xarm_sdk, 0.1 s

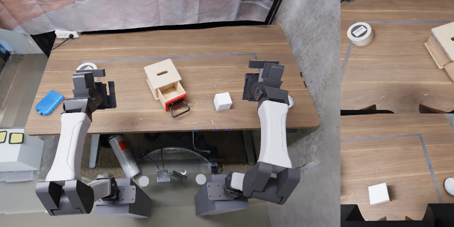R 339 -333 224, 71 -9 -70, -11 -99 2, 32. L 332 257 219, 70 1 -71, 0 -100 0, 73. Camera -111 -8 938, 47 0 -88, -4 -100 -2
right.set_servo_cartesian([338.7, -332.6, 224.1, 178.7, -45.6, -5.2])
right.set_gripper_position(369)
left.set_servo_cartesian([332.3, 256.8, 219.1, -179.7, -44.6, 0.0])
left.set_gripper_position(841)

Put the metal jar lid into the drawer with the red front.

right.set_servo_cartesian([348.4, -371.6, 207.6, 179.9, -43.5, -4.5])
right.set_gripper_position(379)
